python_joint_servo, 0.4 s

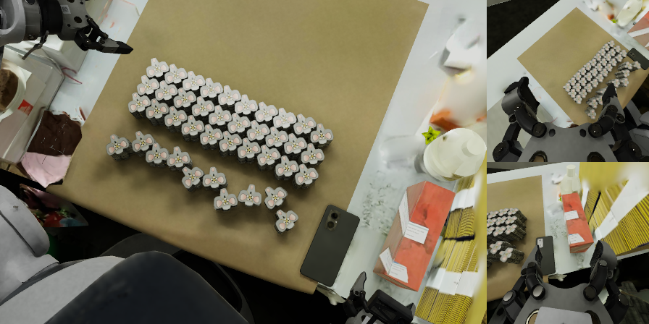R joints -119 -76 96 -136 -75 -4 33, 368 -236 185, 89 17 -43, 19 -98 0, 96. L joints 102 -53 -144 -119 11 -31 -80, 355 446 339, 74 -32 -59, -37 -93 3, 121. Camera 228 8 1152, 12 12 -99, 71 -70 0
right.servo_j([-2.080, -1.323, 1.669, -2.377, -1.311, -0.078, 0.584])
right.gripper.move(0.096)
left.servo_j([1.772, -0.930, -2.506, -2.084, 0.190, -0.536, -1.402])
left.gripper.move(0.121)

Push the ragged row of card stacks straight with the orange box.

right.servo_j([-1.473, -1.208, 1.570, -2.229, -1.161, -0.014, 1.358])
right.gripper.move(0.095)
